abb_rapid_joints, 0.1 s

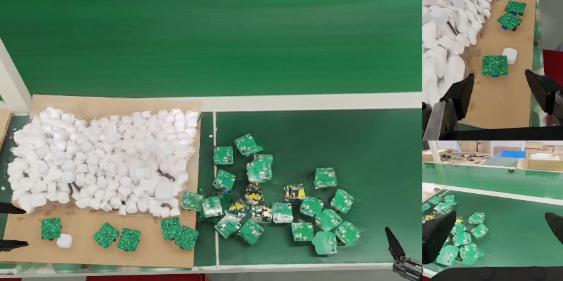R joints -100 62 73 133 41 -31 -25, 425 -340 168, 94 24 -25, 25 -97 0, 100. L joints 24 -22 4 -71 -31 2 87, 475 359 59, 14 -72 -68, -98 -18 0, 60. Camera 109 16 1064, 47 -2 -88, -4 -100 0
T_ROB_R: MoveAbsJ [-99.5,62.0,73.3,132.6,41.4,-30.5,-25.1], vmax, fine, tool0;
T_ROB_R: g_MoveTo 100.4;
T_ROB_L: MoveAbsJ [23.5,-22.3,3.9,-70.7,-30.8,2.1,87.2], vmax, fine, tool0;
T_ROB_L: g_MoveTo 60.4;

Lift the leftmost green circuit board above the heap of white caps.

T_ROB_L: MoveAbsJ [12.5,-22.2,18.4,-66.8,-33.5,-2.5,87.6], vmax, fine, tool0;
T_ROB_L: g_MoveTo 60.8;
